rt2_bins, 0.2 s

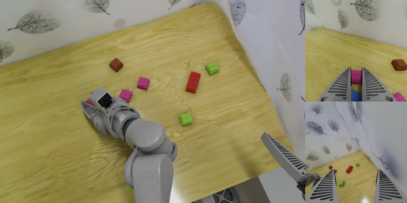R 291 -253 220, 92 1 -39, -13 -94 -32, 119. L 588 163 26, 69 39 -61, 50 -87 0, 31. Camera 234 78 831, 34 -11 -93, -30 -95 0

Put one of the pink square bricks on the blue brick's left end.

0 128 128 128 128 128 128 3 128 128 128 128 128 128 255
